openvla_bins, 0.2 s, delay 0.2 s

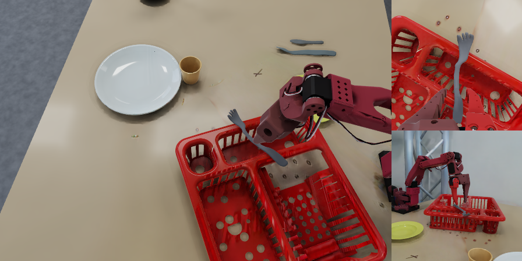R 118 7 521, -24 40 88, 68 -58 45, 25. Camera 568, 0 -45 -89

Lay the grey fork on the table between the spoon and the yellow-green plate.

129 132 136 127 136 124 56
